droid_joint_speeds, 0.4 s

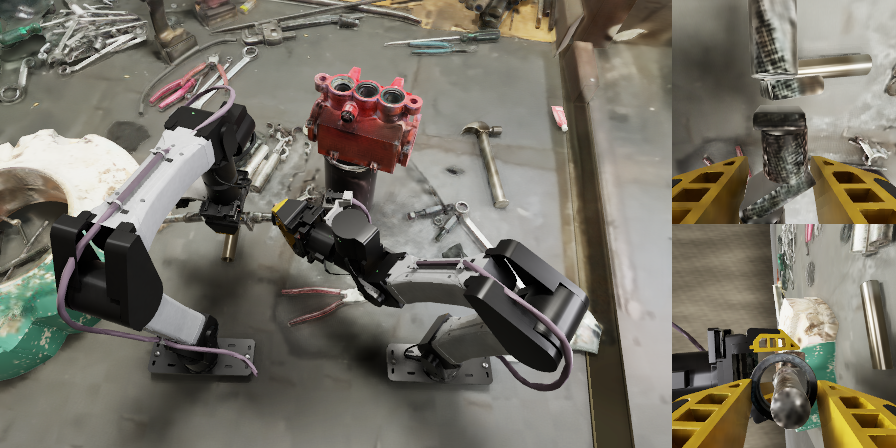R joints 53 75 21 45 -3 89, 222 80 191, 55 82 -15, -9 -12 -99, 39. L joints -15 83 73 -80 -3 -100, 233 181 170, 1 7 -100, 100 -8 1, 39. Camera -183 -32 854, 51 1 -86, 3 -100 0

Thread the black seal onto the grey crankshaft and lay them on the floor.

[0.06, 0.11, 0.07, 0.05, 0.06, 0.01, 1.00, 0.00, 0.00, 0.00, 0.00, 0.00, 0.00, 1.00]
